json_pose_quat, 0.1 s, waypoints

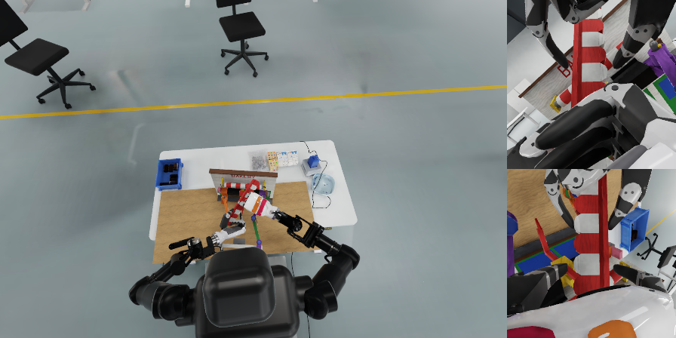R 386 14 294, 35 59 -73, 9 75 65, 48, tips -26 111 191, -27 176 198, -32 130 140, -50 131 137, -69 135 136. L 365 50 254, 99 -15 0, -12 -75 -65, 39, tips 25 118 191, 27 176 196, 33 132 138, 50 134 137, 68 137 134. Camera 8 -25 1314, 49 -1 -87, -2 -100 0
{"right": {"position": [0.386, 0.014, 0.294], "rotation": [0.153, 0.105, 0.924, 0.335], "gripper": 0.048, "thumb": [-0.026, 0.111, 0.191], "index": [-0.027, 0.176, 0.198], "middle": [-0.032, 0.130, 0.140], "ring": [-0.050, 0.131, 0.137], "little": [-0.069, 0.135, 0.136]}, "left": {"position": [0.365, 0.050, 0.254], "rotation": [0.193, -0.642, 0.295, -0.681], "gripper": 0.039, "thumb": [0.025, 0.118, 0.191], "index": [0.027, 0.176, 0.196], "middle": [0.033, 0.132, 0.138], "ring": [0.050, 0.134, 0.137], "little": [0.068, 0.137, 0.134]}}

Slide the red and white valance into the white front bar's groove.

{"right": {"position": [0.382, 0.005, 0.305], "rotation": [0.160, 0.099, 0.925, 0.331], "gripper": 0.054, "thumb": [-0.026, 0.111, 0.190], "index": [-0.027, 0.175, 0.197]}, "left": {"position": [0.365, 0.049, 0.253], "rotation": [0.195, -0.639, 0.293, -0.684], "gripper": 0.000}}
